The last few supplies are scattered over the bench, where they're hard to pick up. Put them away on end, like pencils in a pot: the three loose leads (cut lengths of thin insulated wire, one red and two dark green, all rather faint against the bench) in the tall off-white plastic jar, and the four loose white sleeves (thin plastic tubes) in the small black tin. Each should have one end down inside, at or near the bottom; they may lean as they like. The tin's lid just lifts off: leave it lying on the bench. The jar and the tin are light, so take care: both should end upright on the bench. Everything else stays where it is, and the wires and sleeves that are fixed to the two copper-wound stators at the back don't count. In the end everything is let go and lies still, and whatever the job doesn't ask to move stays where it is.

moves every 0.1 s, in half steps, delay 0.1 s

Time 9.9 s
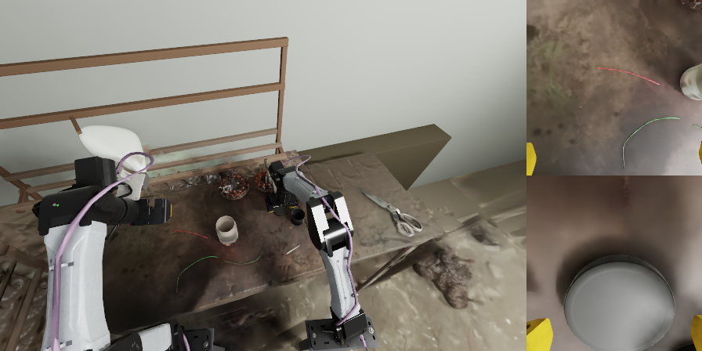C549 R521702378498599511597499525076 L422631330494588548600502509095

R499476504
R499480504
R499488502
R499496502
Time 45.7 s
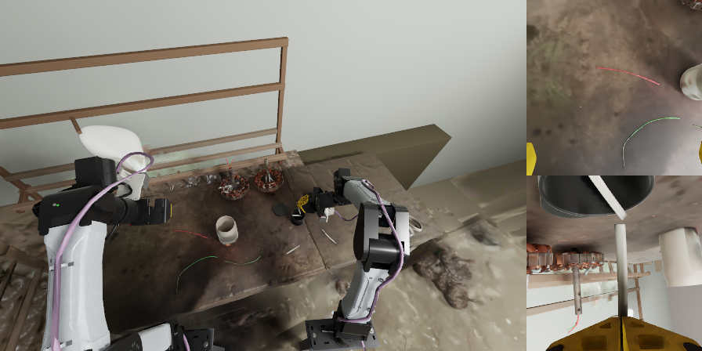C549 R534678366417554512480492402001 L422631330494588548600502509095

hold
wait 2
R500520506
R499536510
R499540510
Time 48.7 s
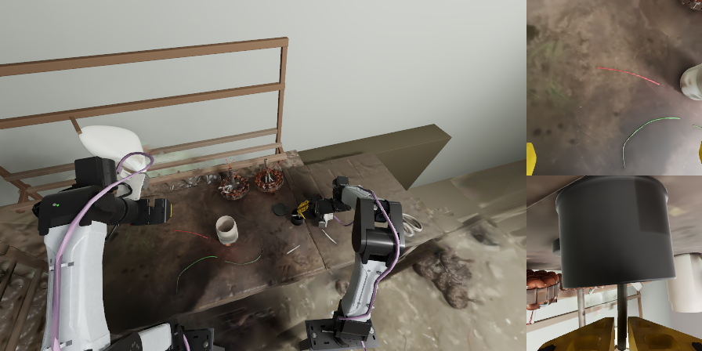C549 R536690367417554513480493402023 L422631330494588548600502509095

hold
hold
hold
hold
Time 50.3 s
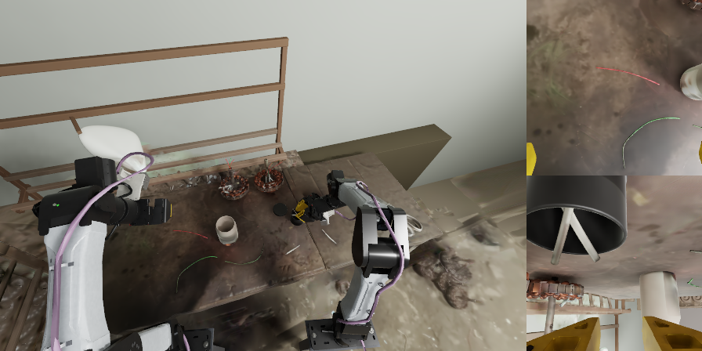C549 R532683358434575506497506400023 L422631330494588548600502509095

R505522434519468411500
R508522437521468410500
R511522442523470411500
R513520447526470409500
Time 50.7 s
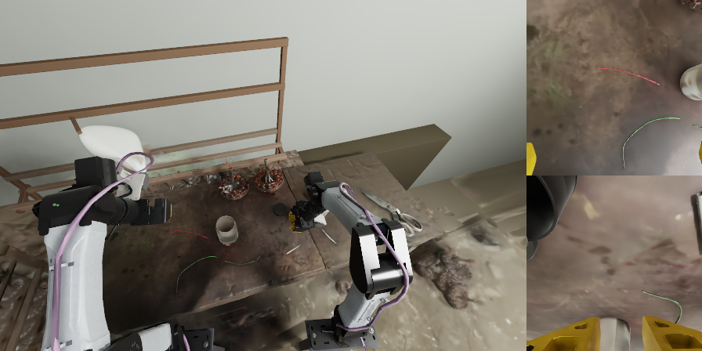C549 R527686345466594502522510403023 L422631330494588548600502509095

R514522452528472410500
R517522455529474411500
R518524459532478416500
R520522465533480420500
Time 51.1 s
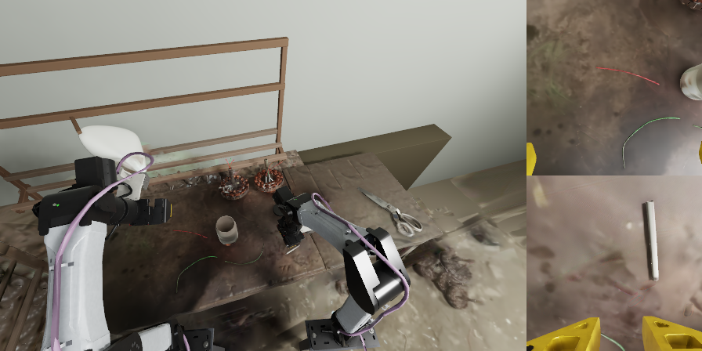C549 R523691335498600506544506411023 L422631330494588548600502509095

R521520480531486432500
R522522490530490442500
R527520502523498457500
R527512509519502468500
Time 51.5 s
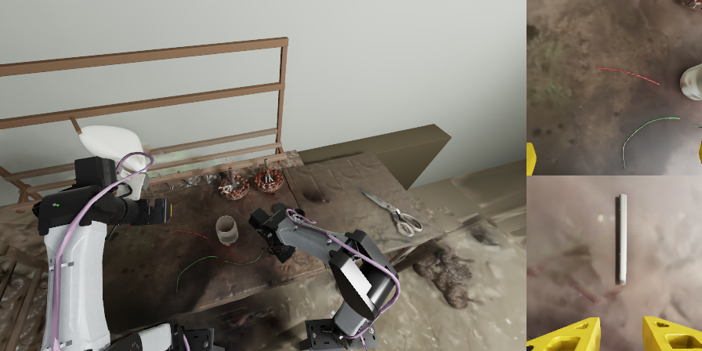C549 R522696327524596517557500418023 L422631330494588548600502509095

R522500518517504480500
R517496518516504484500
R514498515513502487500
R512498515511502487500
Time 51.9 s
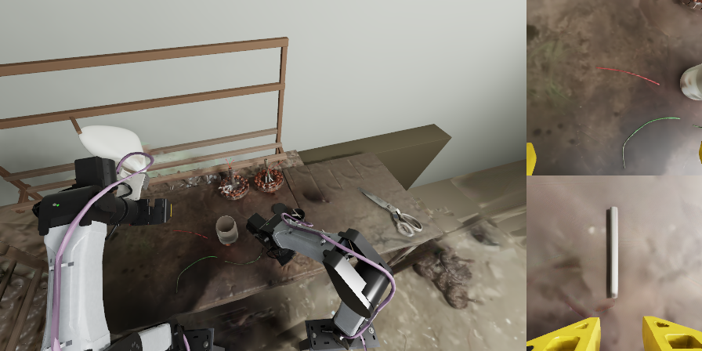C549 R524697328530593520556500417023 L422631330494588548600502509095

R513498513510500489500
R511498512508500490500
R508496509506500494500
R504498508504500495500
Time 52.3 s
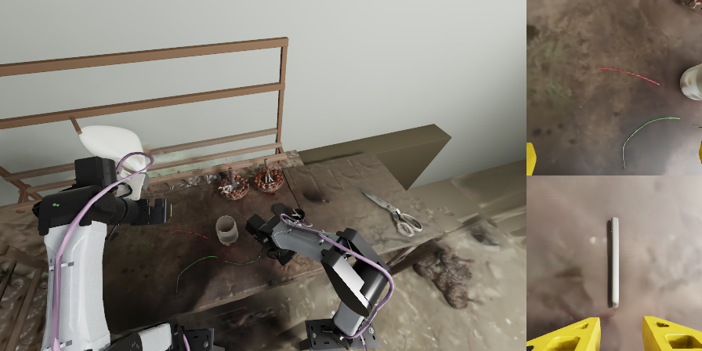C549 R525697329534591523556500417023 L422631330494588548600502509095

R501498504
hold
hold
R497496501
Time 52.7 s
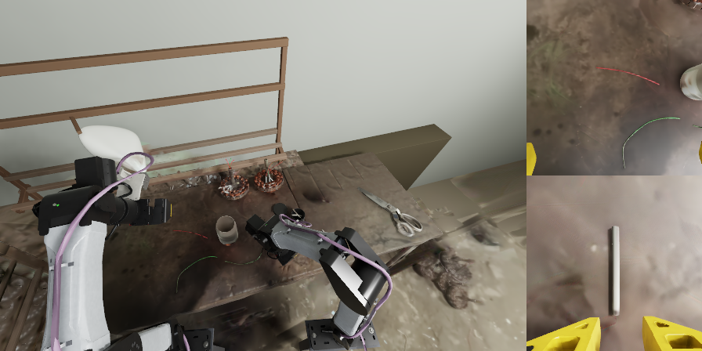C549 R526697329535590524556500417023 L422631330494588548600502509095

R497496501
R497496501
R497498501
R498498499
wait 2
R506516502499502502500
R511528506
R515538507
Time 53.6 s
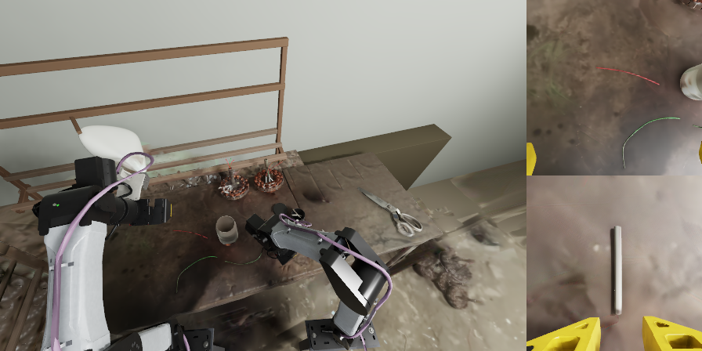C549 R525697330535590524556500417023 L422631330494588548600502509095

R515542505
R513540506499502502500
R508532507
R504530506
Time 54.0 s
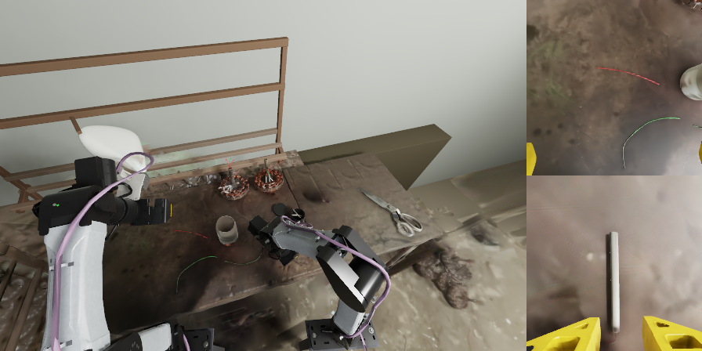C549 R527701330535591524555500416023 L422631330494588548600502509095

R504530501
R504532501
R504532499
R504526499
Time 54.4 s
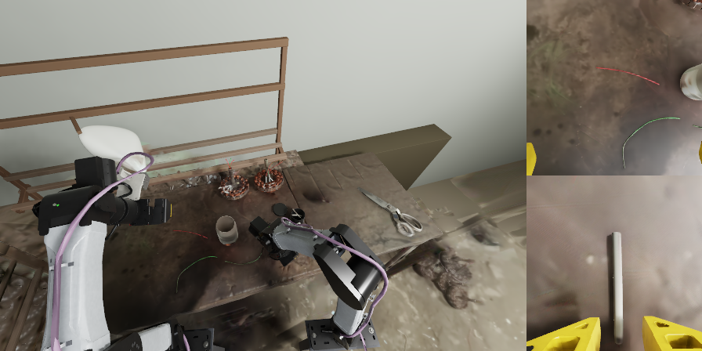C549 R527704331535591524555501416023 L422631330494588548600502509095

R504520499
R504514499
R505514497
R507514498
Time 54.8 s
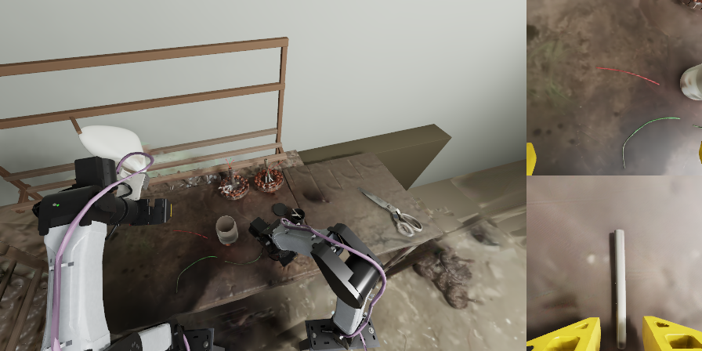C549 R527705331535591524555502416023 L422631330494588548600502509095

R508514496
R505512497
R503506499
hold
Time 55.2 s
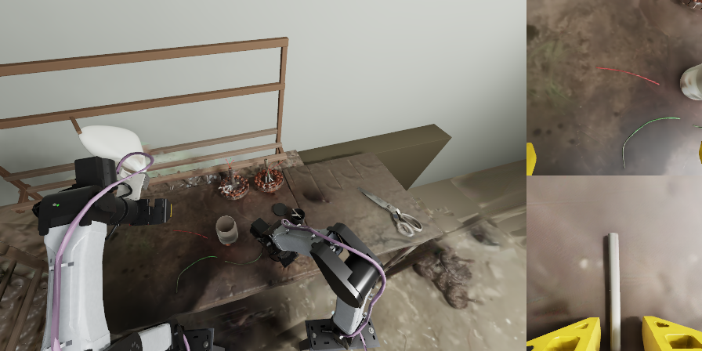C549 R528706331535591524555501416023 L422631330494588548600502509095

hold
R498502499500502500477
R498502499500502500477
R497502501499502502493
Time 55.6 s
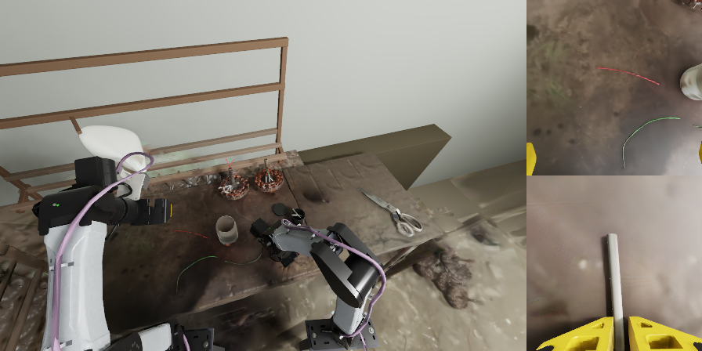C549 R528706331535591524555500417001 L422631330494588548600502509095

hold
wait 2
R497490503498504506500
R498478506497506508500
R501452522494516530500
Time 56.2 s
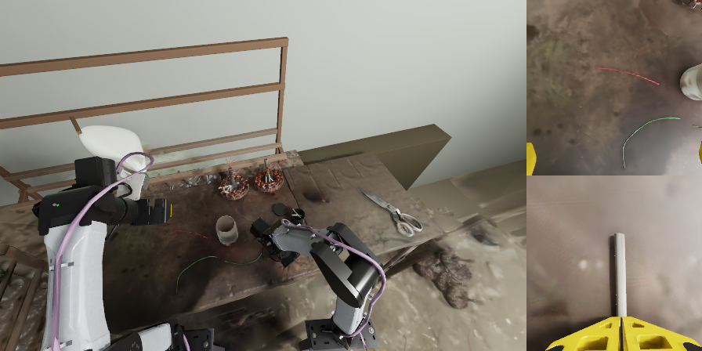C549 R528706331535591523554500416001 L422631330494588548600502509095

R503426535491524547500
R503402547489530564500
R496392551489530572500
R491400546486528575500
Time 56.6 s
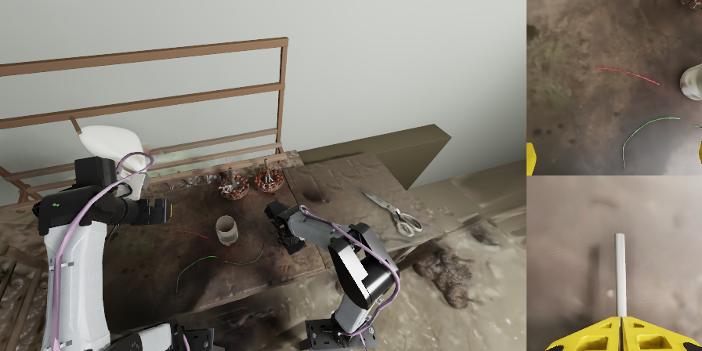C549 R532697340513598515536510407001 L422631330494588548600502509095

R489408539483526577500
R487414538482526578500
R484414541484526581500
R481424546486526582500
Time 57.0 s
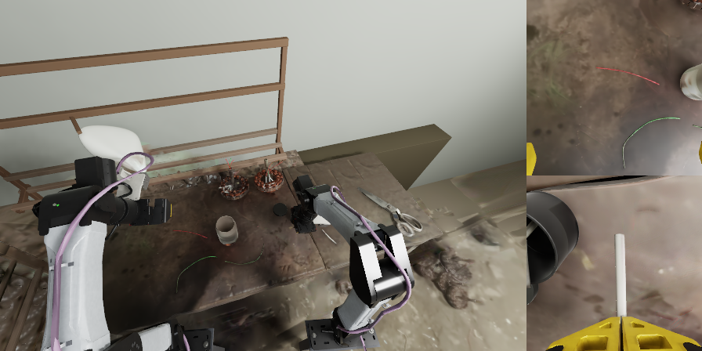C549 R535687349484598510515513402001 L422631330494588548600502509095

R480436548483526583500
R479452546484526581500
R478458547484528579500
R476470541488524568500
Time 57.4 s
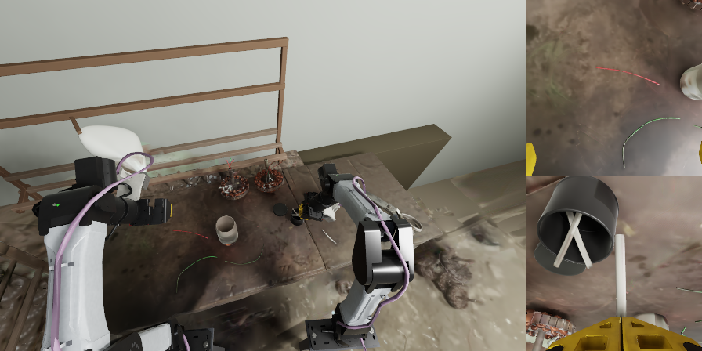C549 R537681358448585509491505401001 L422631330494588548600502509095

R474478540493518559500
R475478532499512542500
R477478524503506530500
R480476515504504520500
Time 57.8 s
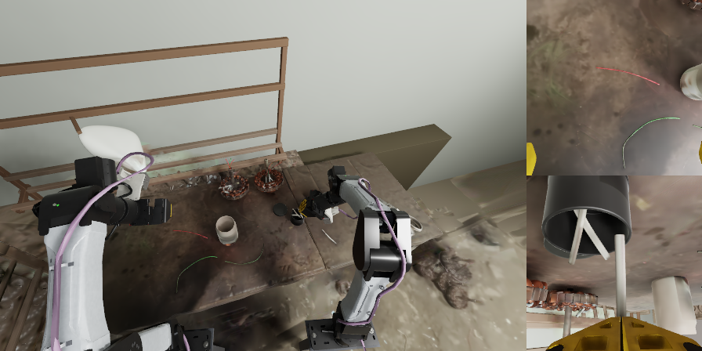C549 R536682363433573511482498402001 L422631330494588548600502509095

R483478507501502515500
R486482504501502511500
R489484501499500510500
R489486501499500508500
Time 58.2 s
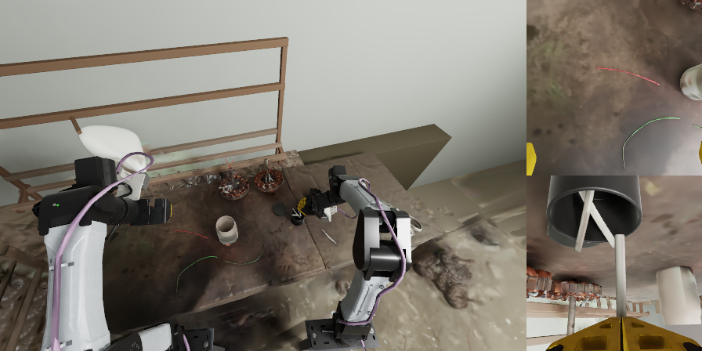C549 R535680363431571512481499402001 L422631330494588548600502509095

R491488501500500506500
R493490502
R496492501
R497494501
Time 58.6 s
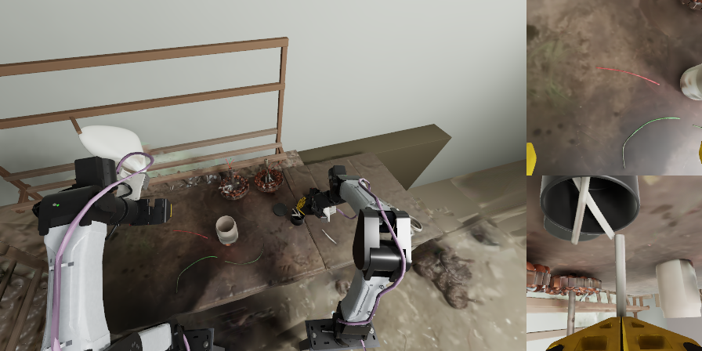C549 R534680363429569512481498402001 L422631330494588548600502509095

R499496502
R499496502
R499496502
R501496503
R501496503
R501496503
hold
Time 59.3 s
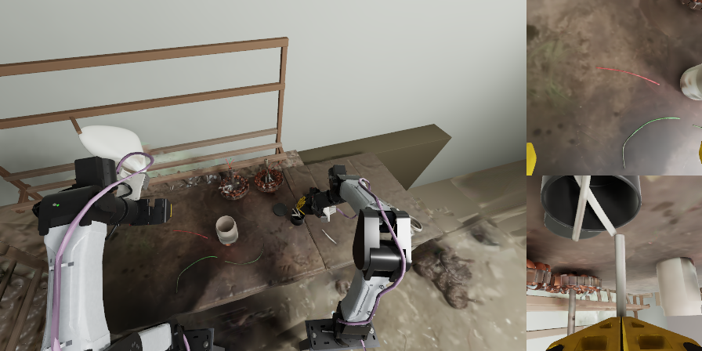C549 R534679364428569512481498402001 L422631330494588548600502509095

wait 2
R499518502
R497534503
R497536501
R503548497
R504550495
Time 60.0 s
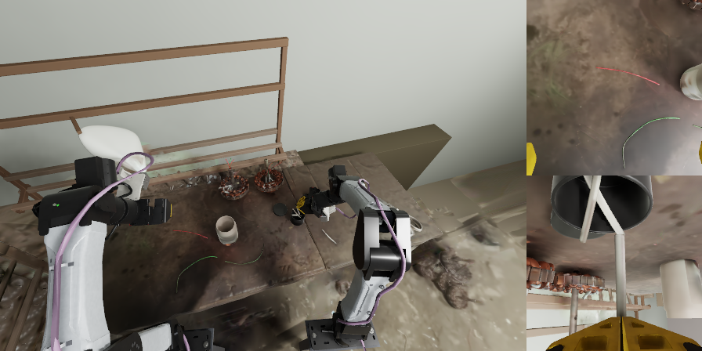C549 R534680365429568514481500402001 L422631330494588548600502509095

R506550494
R507546492
R507542492
R507540492
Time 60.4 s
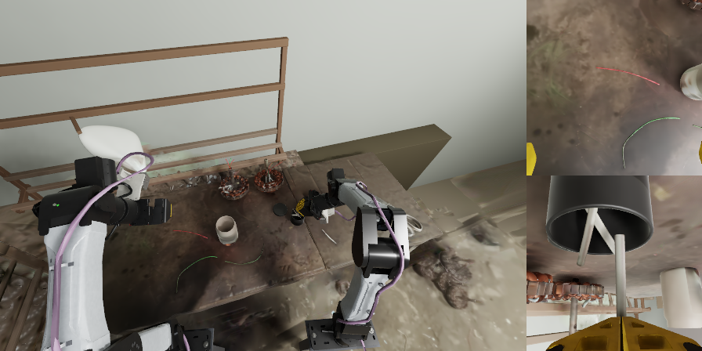C549 R534684365429569514481499402001 L422631330494588548600502509095

R509540492
R507542492
R507536492
R505530491
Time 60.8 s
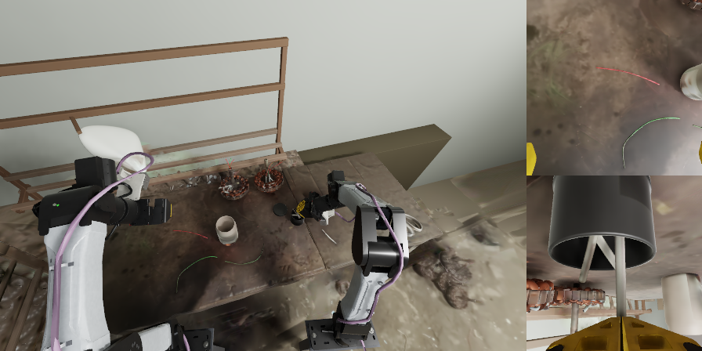C549 R535687365429569514480499402001 L422631330494588548600502509095

R503524491
R503522491
R504524489
R503520491
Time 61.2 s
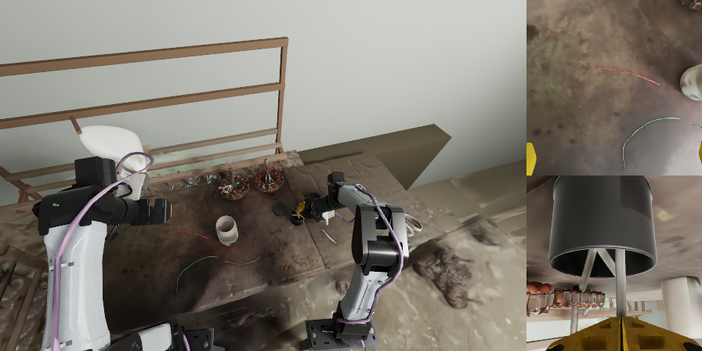C549 R535689364429569513481499402001 L422631330494588548600502509095

R502512494
R501504498
hold
hold
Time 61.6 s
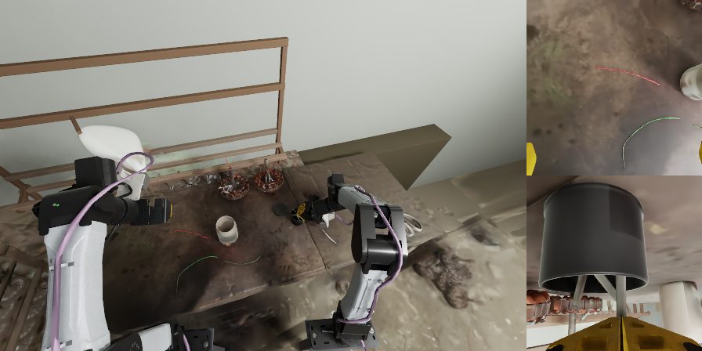C549 R535691364429569512481498402001 L422631330494588548600502509095

R500500500500500500523
R500498500500500500523
R500498500500500500516
hold
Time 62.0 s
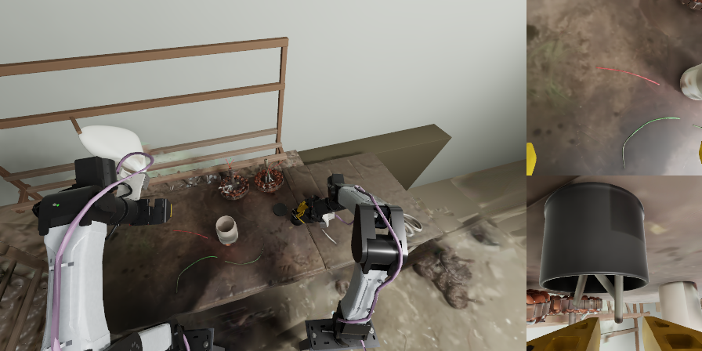C549 R535691364429569512481498402023 L422631330494588548600502509095

hold
hold
R504484499
R509470499
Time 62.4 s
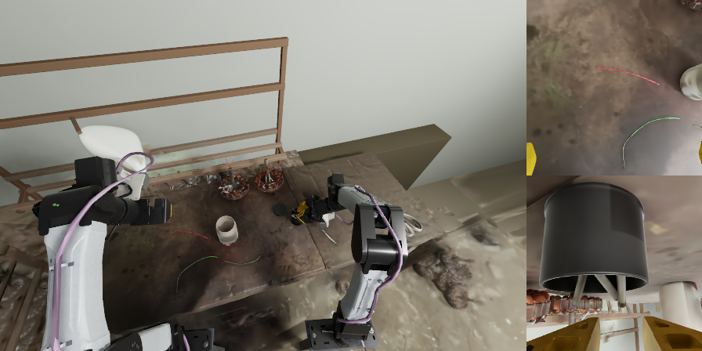C549 R535691364429569512481498402023 L422631330494588548600502509095

R517464493513484494500
R523458489526468485500
R527462482539452477500
R531470477547442471500
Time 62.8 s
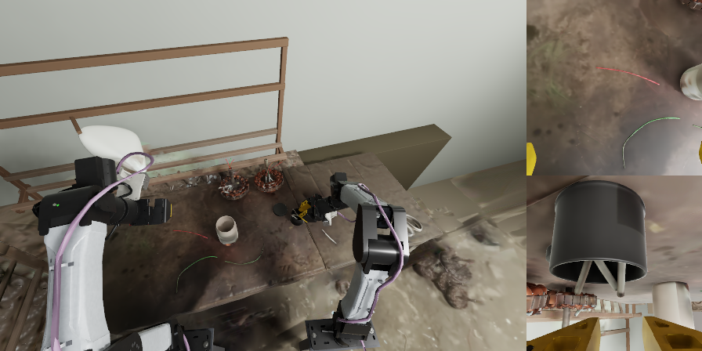C549 R538688363430570510492506401023 L422631330494588548600502509095

R537474472552438469500
R540472473556434466500
R542472474558434464500
R543474472558432464500
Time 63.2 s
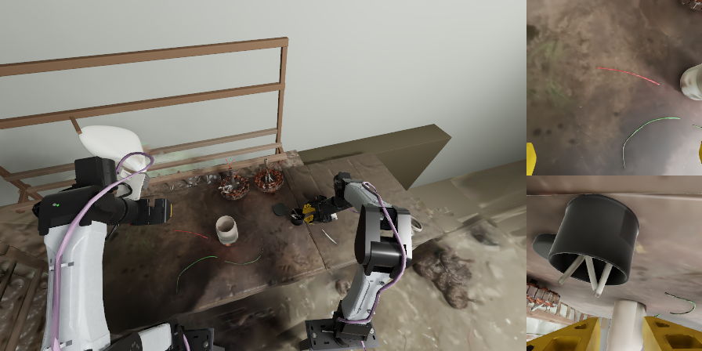C549 R543688359436577508522528407023 L422631330494588548600502509095

R543478472558432464500
R545486466556432464500
R547490467556432464500
R546492469556432464500
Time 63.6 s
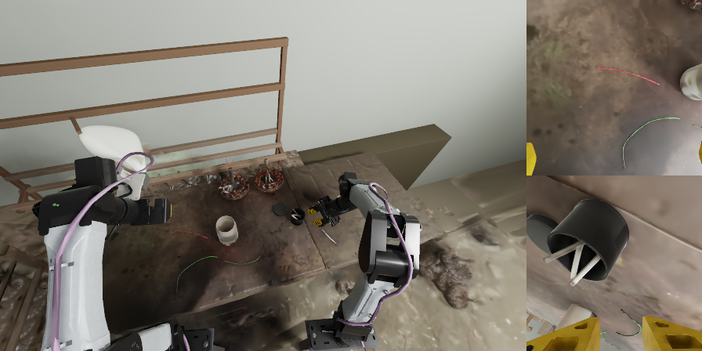C549 R549687355445583510554545428023 L422631330494588548600502509095

R547492473558432464500
R547492478558430464500
R548492482561430463500
R549492487563430464500
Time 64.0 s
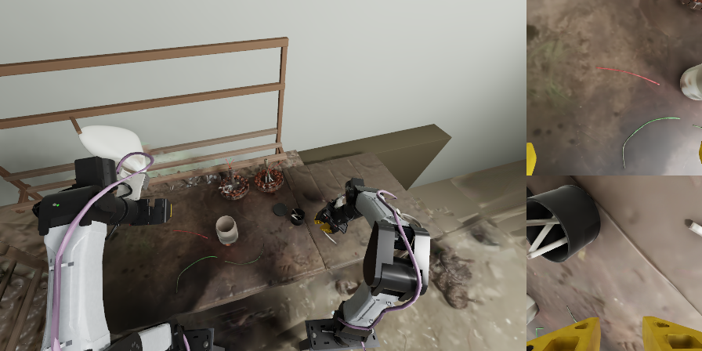C549 R556688349452587514578549461023 L422631330494588548600502509095

R547494484563430464500
R548496488563430464500
R548498488563430462500
R547500490563430462500
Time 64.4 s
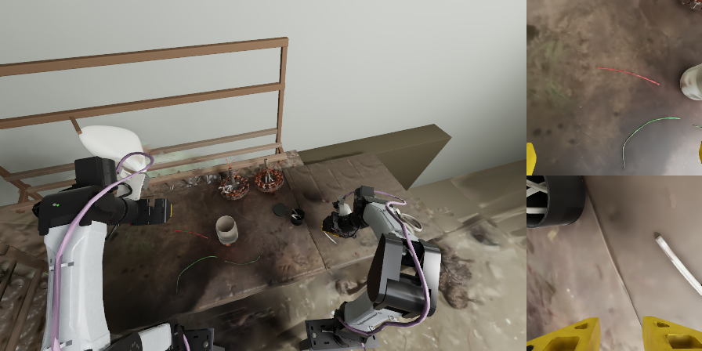C549 R562689345457588521589545495023 L422631330494588548600502509095

R547500490563430462500
R547502492563430462500
R544506495561432463500
R539508496560432465500
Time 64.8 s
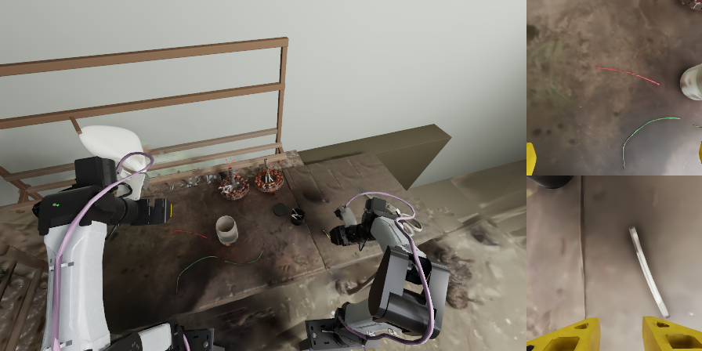C549 R570693340462587532590526536023 L422631330494588548600502509095

R529506501554442471500
R522502505547450478500
R511492512537464483500
R505486516529474489500
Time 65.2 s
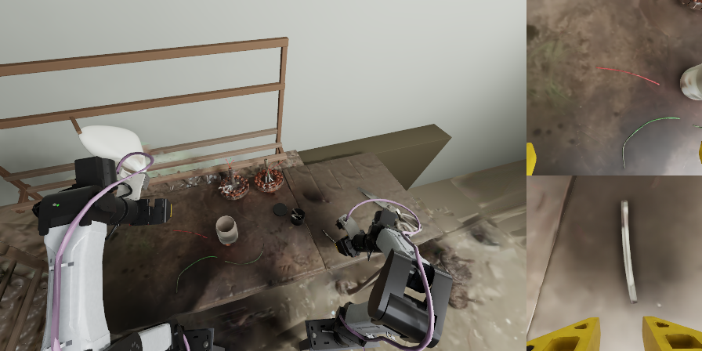C549 R574697338463585538580508559023 L422631330494588548600502509095

R499484516521484492500
R498482514516490497500
R497484509511494499500
R497484509510496501500
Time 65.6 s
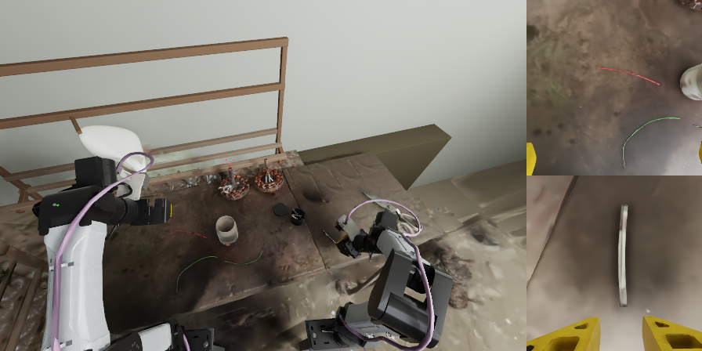C549 R574697339463584540577503564023 L422631330494588548600502509095

R497484508508498501500
R499486508508500501500
R500488506506500500500
R499494504
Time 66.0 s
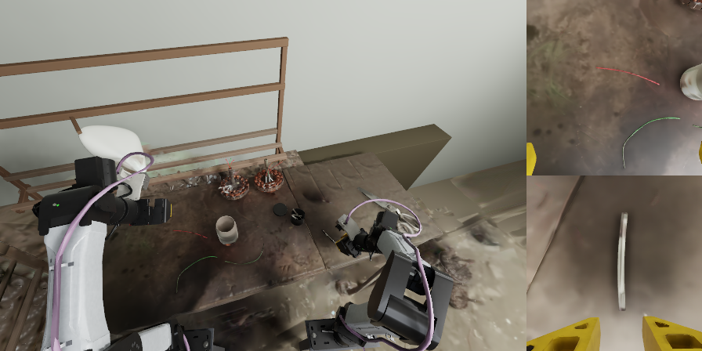C549 R574696339462582543576501565023 L422631330494588548600502509095

hold
hold
hold
R493516508
R489528515
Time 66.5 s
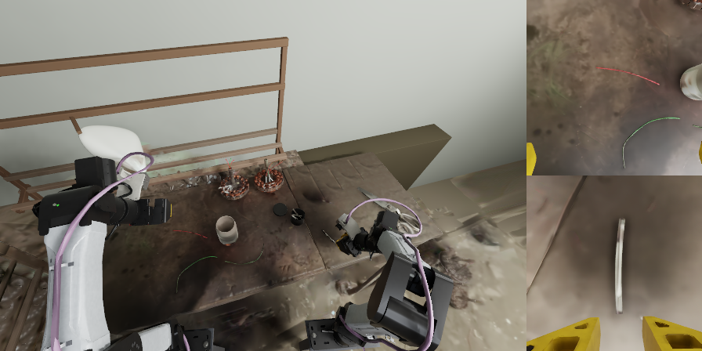C549 R574695340462581544576500565023 L422631330494588548600502509095

R486536518
R485540520
R490538518
R495532515496504499500
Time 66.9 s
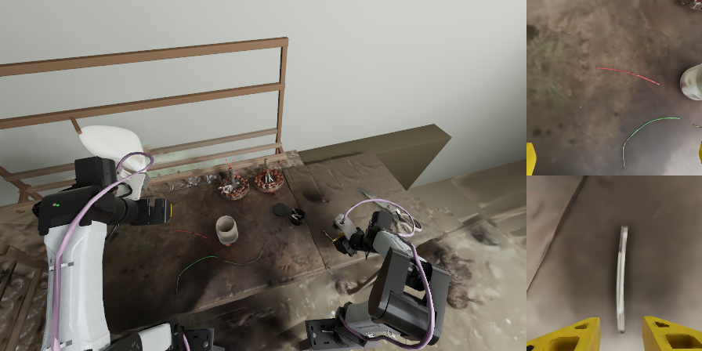C549 R572698342461581545575499566023 L422631330494588548600502509095

R499524510496506499500
R500524506494504498500
R501528503494504498500
R503534499492504497500
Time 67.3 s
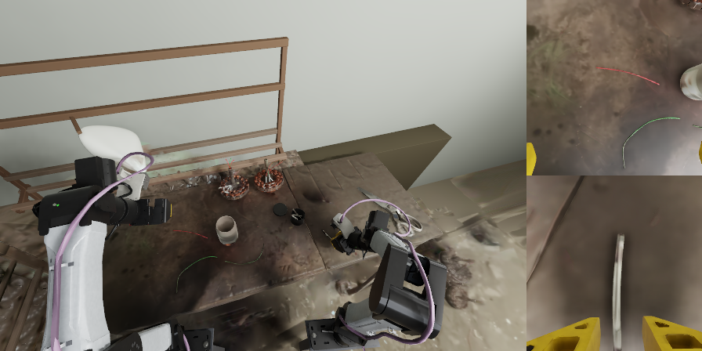C549 R571700344462580546576499565023 L422631330494588548600502509095

R503536497492502497500
R503530499492502497500
R503524499494502498500
R503520499494502498500
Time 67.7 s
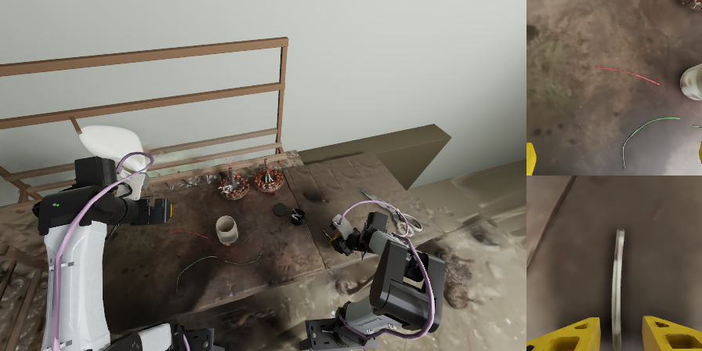C549 R571703344462580546576499565023 L422631330494588548600502509095

R501520496494502498500
R501518496492502497500
R501518496492502497500
R501516496492502497500
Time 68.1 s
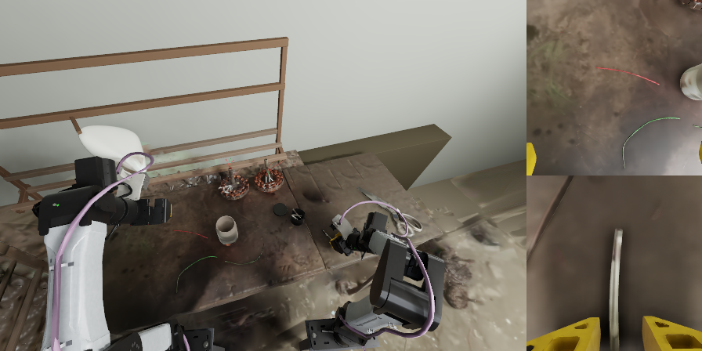C549 R571704344462581545576500565023 L422631330494588548600502509095

R503510497
R503504499
R503504499
R503504499
